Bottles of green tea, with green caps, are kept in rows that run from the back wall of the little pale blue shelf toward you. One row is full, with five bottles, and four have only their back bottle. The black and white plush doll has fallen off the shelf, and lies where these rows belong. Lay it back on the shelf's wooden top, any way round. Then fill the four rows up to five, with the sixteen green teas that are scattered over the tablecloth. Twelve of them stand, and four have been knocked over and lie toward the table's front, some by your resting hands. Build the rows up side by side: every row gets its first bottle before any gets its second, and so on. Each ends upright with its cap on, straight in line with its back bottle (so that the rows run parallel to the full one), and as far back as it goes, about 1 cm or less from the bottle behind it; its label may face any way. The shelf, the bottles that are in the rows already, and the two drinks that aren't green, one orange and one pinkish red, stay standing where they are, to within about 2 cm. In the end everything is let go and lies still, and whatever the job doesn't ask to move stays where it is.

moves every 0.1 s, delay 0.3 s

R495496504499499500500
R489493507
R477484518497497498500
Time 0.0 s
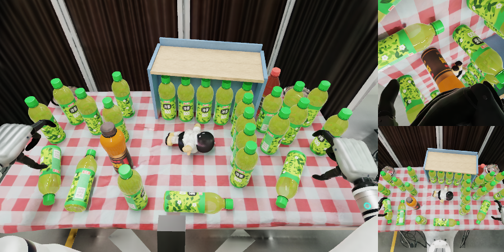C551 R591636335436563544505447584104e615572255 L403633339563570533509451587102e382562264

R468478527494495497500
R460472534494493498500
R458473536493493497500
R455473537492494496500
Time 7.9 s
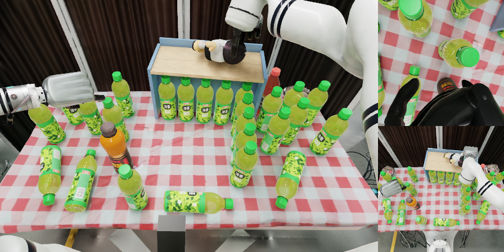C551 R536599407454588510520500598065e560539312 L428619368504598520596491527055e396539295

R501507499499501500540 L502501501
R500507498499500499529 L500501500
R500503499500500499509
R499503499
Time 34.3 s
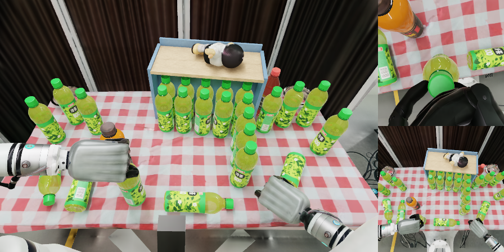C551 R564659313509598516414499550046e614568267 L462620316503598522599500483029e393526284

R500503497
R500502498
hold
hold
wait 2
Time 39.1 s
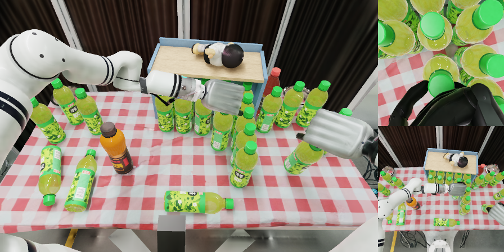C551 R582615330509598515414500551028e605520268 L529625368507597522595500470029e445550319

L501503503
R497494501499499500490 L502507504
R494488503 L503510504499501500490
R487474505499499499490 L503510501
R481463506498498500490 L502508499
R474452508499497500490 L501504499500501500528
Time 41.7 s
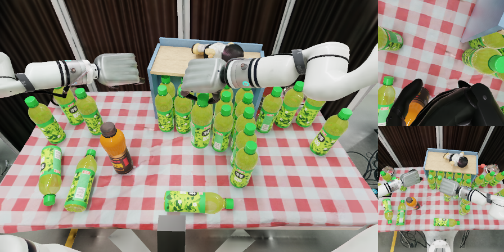C551 R511610360502600493404504528028e589528297 L451613382495597522596499529045e404532300

R502518511 L446516506499491501500
R501509506 L464518502498494501500
R501504502 L479516500498497501500
L492511499
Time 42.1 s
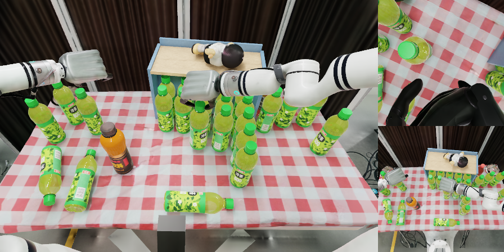C551 R510623369502600491403504526028e582537305 L426614386491597521589498545045e399534296

L497508497
L500506496
L499506496
L499506496
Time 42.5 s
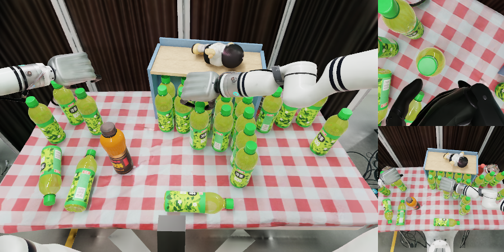C551 R510625370502600492403504526028e581538306 L418617387490597521587499549046e398538297

L499506496
L499505497
L499503498
hold
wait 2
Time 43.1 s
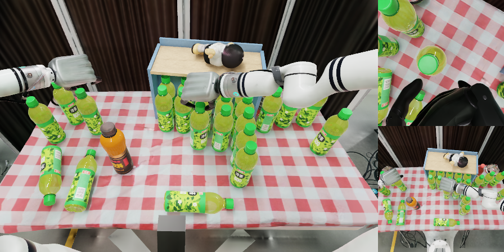C551 R510625370502600491404505526028e581538306 L418618387489597520587500549046e398539297

hold
R501501502 L496502501
R502503505 L492504503
R503505507 L486510505501499500500
R503506508 L484516507
R502507506 L489519504
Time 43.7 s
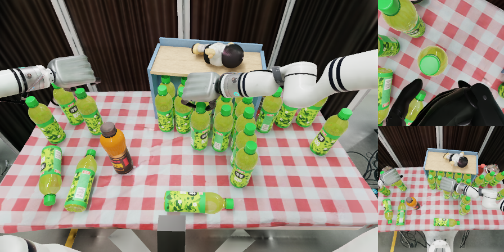C551 R511626370503600491404505526028e581539306 L416619387489598519587500549046e398540297

R501506503 L496517501
R499503500500499501529 L499513500
R499501500501499501529 L499510500
R499493499501500501517 L500505501500500500460
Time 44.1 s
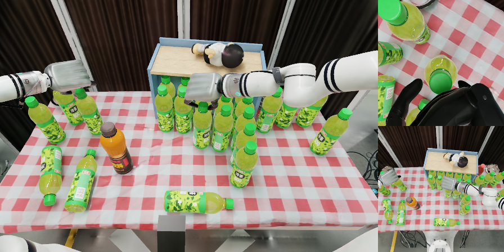C551 R513628373503600491404505526028e579540307 L411625389489597520587500550046e398548298

R501489495499501500505 L500501500500500500460
R503483484500495498500 L500499501500500500476
R504482473501489496500 L500499501500500500476
R506490465502483494500 L500495501500500501476
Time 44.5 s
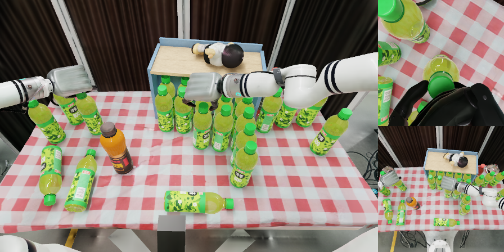C551 R512627373501600492403503526045e580540307 L411629389489597519587500550030e398552299

R507496463503479493500 L500491501
R508505463503478493500 L500482502
R508509466503478493500 L500473504
R508514468502478493500 L501474505
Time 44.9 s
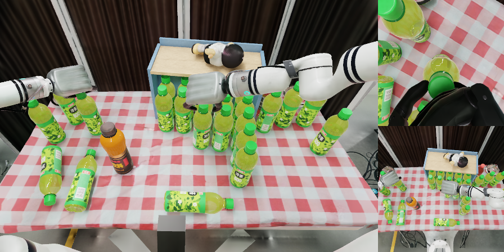C551 R513621362508600495401508508045e581531304 L411629388489598518587501550030e398550299

R507514471503478493500 L501480504
R506516472503479493500 L501487504
R506517472502479493500 L501491505
R507518474502478493500 L501493504
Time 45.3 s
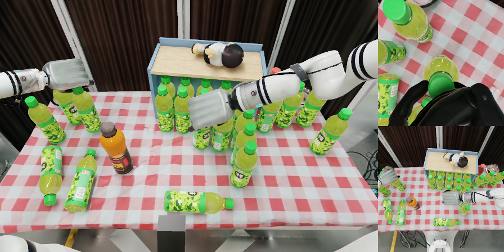C551 R516624349518598505404518477045e580529303 L410622388488598518587502550030e398545298

R507518475502478493500 L502494503
R508518475502478493500 L502494503
R509519476502478493500 L501494504
R510521477502479493500 L501494504
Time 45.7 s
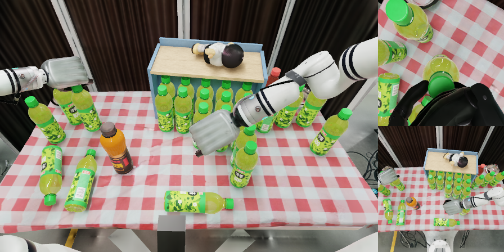C551 R518630338524596516418529450045e577530305 L410621388488598518587502550030e398543298

R510521477502479493500 L501496502
R511522477502478493500e474502508 L501498501
R511523477503478493500e470502508
R513526476502480492500
